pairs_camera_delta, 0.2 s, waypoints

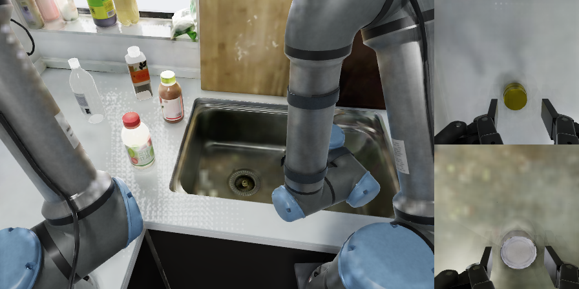R 258 188 918, 1 68 74, 99 -9 7, 56. L -607 -98 904, 1 68 74, 97 16 -16, 48. Camera 840, -1 -68 -74

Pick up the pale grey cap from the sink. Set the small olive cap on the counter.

R: position x=+0 y=+12 z=+13 rotation rx=+0.5 ry=+0.1 rz=-0.5 grip=+1 | L: position x=-4 y=+17 z=+20 rotation rx=+0.0 ry=+0.1 rz=+0.1 grip=-1
